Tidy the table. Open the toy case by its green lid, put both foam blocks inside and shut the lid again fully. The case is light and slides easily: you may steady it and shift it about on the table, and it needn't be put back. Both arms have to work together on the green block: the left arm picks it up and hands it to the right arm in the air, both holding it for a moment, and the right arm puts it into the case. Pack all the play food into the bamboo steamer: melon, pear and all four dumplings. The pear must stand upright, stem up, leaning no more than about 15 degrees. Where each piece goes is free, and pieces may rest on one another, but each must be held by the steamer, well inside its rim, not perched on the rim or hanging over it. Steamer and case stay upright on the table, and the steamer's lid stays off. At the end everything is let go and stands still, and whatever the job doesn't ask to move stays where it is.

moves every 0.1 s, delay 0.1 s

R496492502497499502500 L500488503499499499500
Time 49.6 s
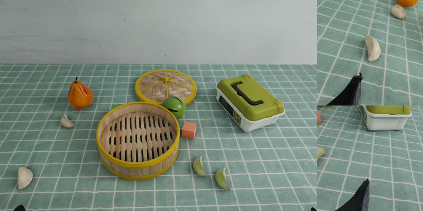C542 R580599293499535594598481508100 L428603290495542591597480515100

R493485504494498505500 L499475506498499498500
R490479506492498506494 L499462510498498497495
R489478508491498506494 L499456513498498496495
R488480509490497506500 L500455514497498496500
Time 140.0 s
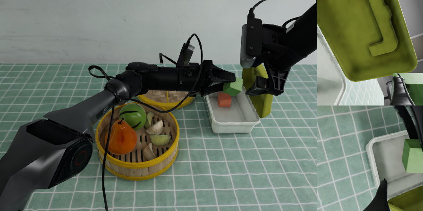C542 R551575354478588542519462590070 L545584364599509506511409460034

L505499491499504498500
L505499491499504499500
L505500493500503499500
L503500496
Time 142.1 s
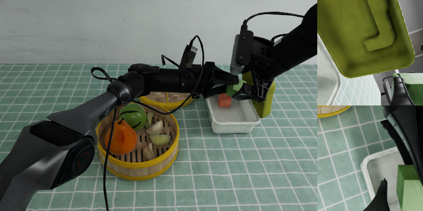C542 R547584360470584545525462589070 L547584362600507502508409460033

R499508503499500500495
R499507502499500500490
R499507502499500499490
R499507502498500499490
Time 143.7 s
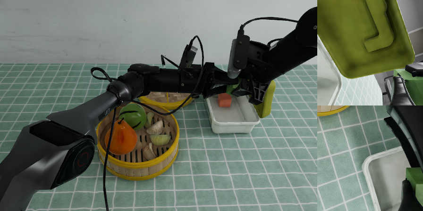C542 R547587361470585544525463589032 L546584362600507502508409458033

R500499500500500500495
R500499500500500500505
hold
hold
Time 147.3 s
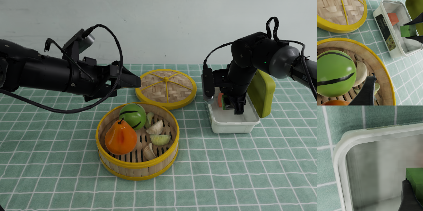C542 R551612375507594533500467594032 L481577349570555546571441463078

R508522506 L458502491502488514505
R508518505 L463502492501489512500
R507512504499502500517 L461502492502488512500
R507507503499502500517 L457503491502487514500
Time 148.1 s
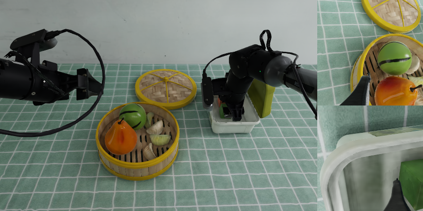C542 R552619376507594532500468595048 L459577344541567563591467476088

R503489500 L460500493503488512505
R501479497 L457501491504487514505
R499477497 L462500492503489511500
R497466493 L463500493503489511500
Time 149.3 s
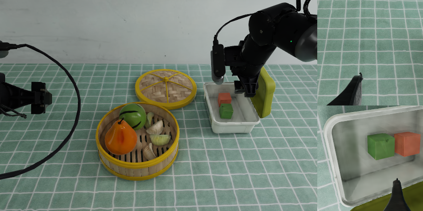C542 R553592373506590543503456590048 L432576338500568574600500500100

R506458498511500502500 L495500499
R505465499509499501500 L495500500
R506464500510500501500 L496500500
R510462501511500501500 L497500500
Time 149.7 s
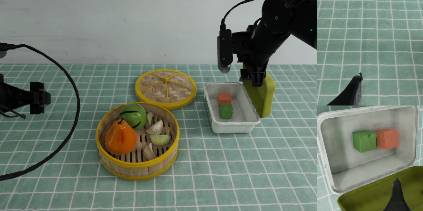C542 R554581373504586552504448586048 L431576337499567574600500501100

R513455502513500502500 L498500500
R510465501510499501500
R520473502506500500495
R529479503503500500495
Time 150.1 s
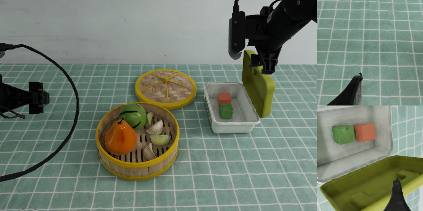C542 R557571373503580560506440580048 L430576337498567575600500502100

R524483503502500500490
R525493501500500501490
R524501500498500501490
R523505500497500501490
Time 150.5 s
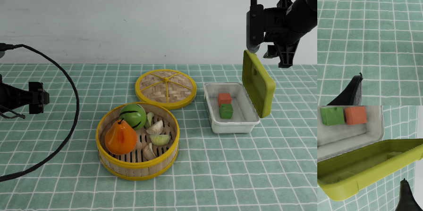C542 R567568375504579561506439579034 L430576337498567575600500502100

R520506500497500500490
R514509499497500500490
R509512499496499500490
R506514500496499501490
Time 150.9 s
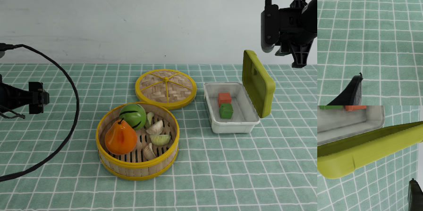C542 R574569376504580560507440580019 L430576337498567575600500502100

R505515500496499501492
R504515499497499501494
R504513499497500500495
R504511501498500500495
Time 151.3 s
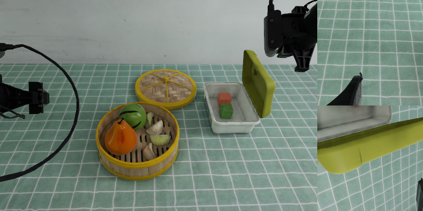C542 R576572375504582557507443582003 L430576337498567575600500502100

R504510501
R502508501
R501507501
R499504500499499501505
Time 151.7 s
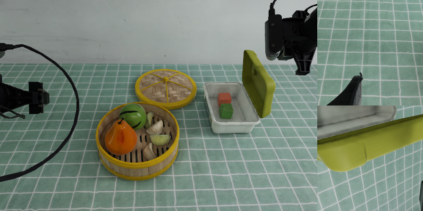C542 R577574376504582556507443582000 L430576337498567575600500502100

R499504500
R499504500
R499503500
R499503500
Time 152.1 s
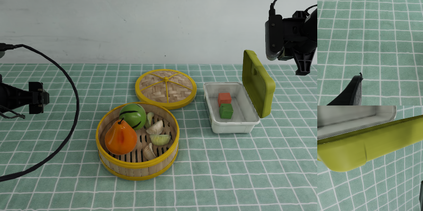C542 R577575376504583556507444582000 L430576337498567575600500502100

R499502500
hold
hold
hold
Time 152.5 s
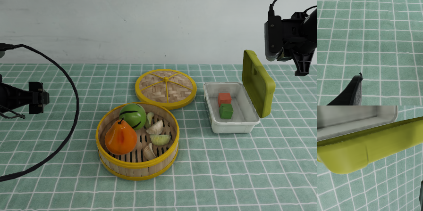C542 R577575376503583556507444583000 L430576337498567575600500502100

hold
R502512500496500499500
R505524500493499499500
R499532499491499499500
R493534499490499499500
R479526498492500500500
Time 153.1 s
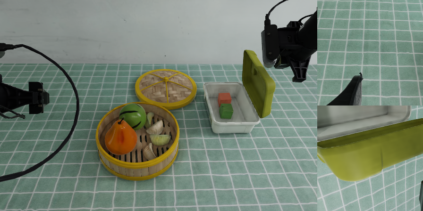C542 R578582376503586550506449586000 L430576337498567575600500502100

R469517497495500500500
R461508498
R460505499499500500500
R460508499
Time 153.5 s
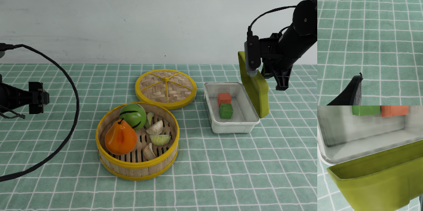C542 R571589375503589545506455589000 L430576337498567575600500502100

R461511499499500500500
R464514499498500500500
R466517500498500500500
R469520501497500500500
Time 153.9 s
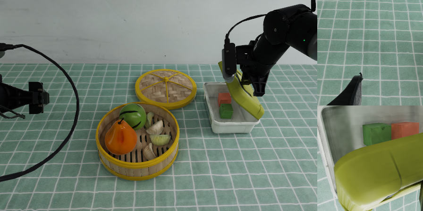C542 R558595375503591542506458590000 L430576337498567575600500502100

R471522501497500499500
R476522501497500499500
R480522501497500499500
R485517501
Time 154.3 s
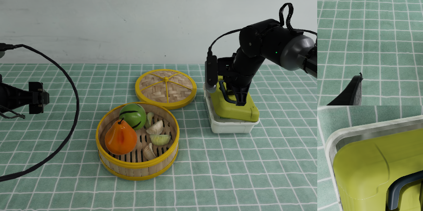C542 R550604375504593537506462592000 L430576337498567575600500502100

R489513501
R493510502
R495513501
R496512500
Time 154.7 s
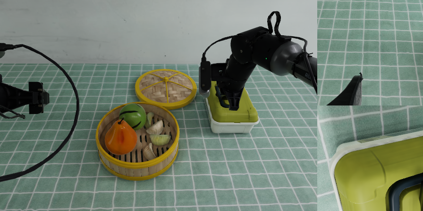C542 R548607375504593537506463593000 L430576337498567575600500502100

R496511499
R496501498500500499500
R497490498502500499500
R498474494504500500514
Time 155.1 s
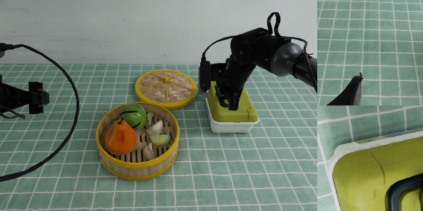C542 R547607375503592538507461592000 L430576337498567575600500502100

R500458490506500501511
R504453484506500501526
R506456480506500500520
R508468477503499500530
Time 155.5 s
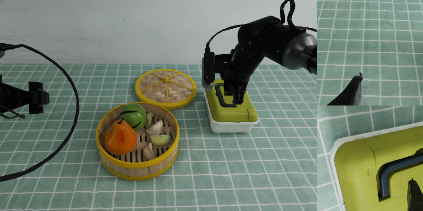C542 R548597373502590543507457590026 L430576337498567575600500502100

R509476476502499499522
R509481477501499499531
R508483479501500500522
R506486484501500500510
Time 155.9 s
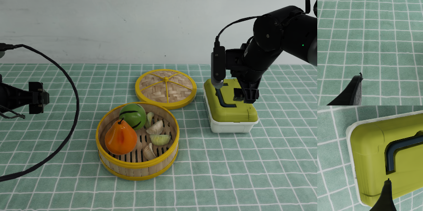C542 R551591366502590544507456590068 L430576337498567575600500502100

R505487486501500500519
R505488488501500500519
R505489489501500499509
R505489490
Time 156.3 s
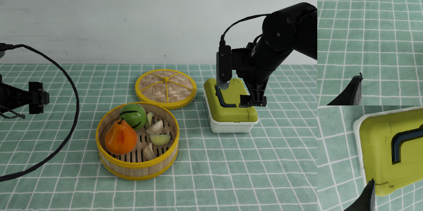C542 R552588362502590544507456589091 L430576337498567575600500502100

R505491491
R505491491501500500509
R505491491501500500509
R505490492
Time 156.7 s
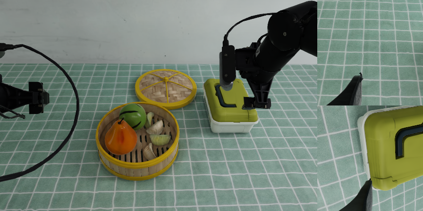C542 R553587360502590544507456589098 L430576337498567575600500502100

R503491494
R502493496
R502494497
R502494497
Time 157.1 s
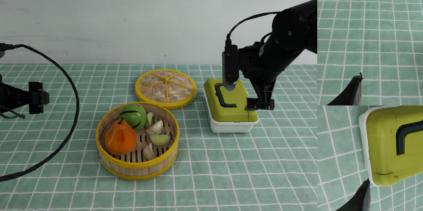C542 R554586358502590544507455589099 L430576337498567575600500502100

R501494497
R502494498
R501495498
R501498499
R500499499
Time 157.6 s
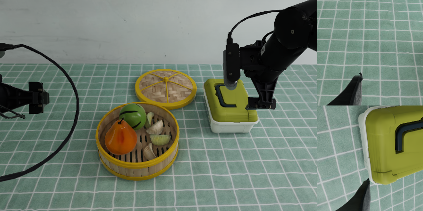C542 R554585358502589545507455589099 L430576337498567575600500502100

hold
hold
hold
hold
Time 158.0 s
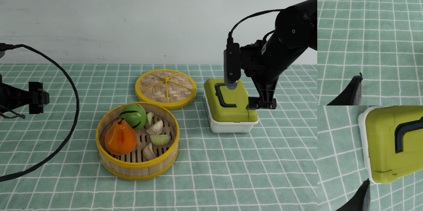C542 R554585358502589545507455589099 L430576337498567575600500502100

hold
hold
hold
hold
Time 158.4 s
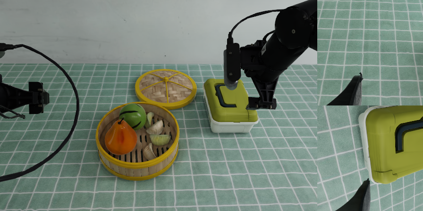C542 R554585358502589545507455589099 L430576337498567575600500502100

hold
hold
hold
hold
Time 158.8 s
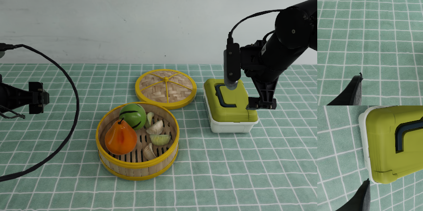C542 R554585358502589545507455589099 L430576337498567575600500502100

done
